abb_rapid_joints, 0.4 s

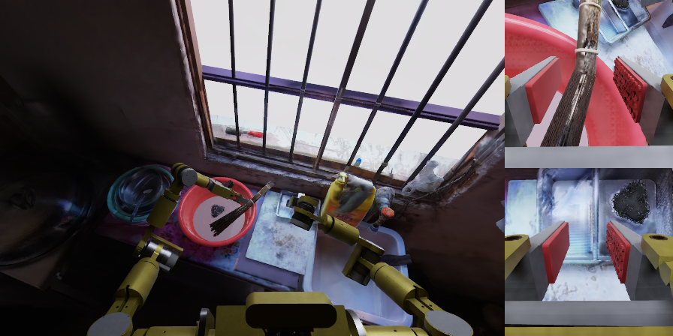R joints -44 100 -152 87 12 -106 -100, 584 -144 304, 46 -4 -89, -25 -96 -9, 33. L joints -142 -88 121 -73 -58 86 5, 598 111 351, 10 -66 -74, -73 -56 40, 46. Camera -48 68 1396, 62 0 -78, 0 -100 0
T_ROB_R: MoveAbsJ [-43.8,99.6,-152.2,86.5,11.7,-105.6,-100.0], vmax, fine, tool0;
T_ROB_R: g_MoveTo 32.6;
T_ROB_L: MoveAbsJ [-141.8,-88.5,121.3,-73.3,-58.3,86.4,5.0], vmax, fine, tool0;
T_ROB_L: g_MoveTo 46.2;

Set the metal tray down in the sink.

T_ROB_R: MoveAbsJ [-43.9,99.7,-152.2,86.5,11.5,-105.7,-100.0], vmax, fine, tool0;
T_ROB_L: MoveAbsJ [-144.9,-87.0,127.6,-86.5,-48.1,97.8,-27.9], vmax, fine, tool0;
T_ROB_L: g_MoveTo 59.9;
